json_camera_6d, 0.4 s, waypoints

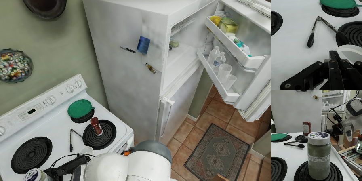R -349 395 895, -40 -24 88, 88 -37 30, 2. Camera 965, -2 -72 -70
{"arm": {"position": [-0.349, 0.395, 0.895], "rotation": [-0.257, -0.895, -0.363, 0.879, -0.373, 0.297], "gripper": 0.002}}

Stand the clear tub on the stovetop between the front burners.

{"arm": {"position": [-0.357, 0.400, 0.899], "rotation": [-0.253, -0.896, -0.365, 0.881, -0.370, 0.297], "gripper": 0.000}}
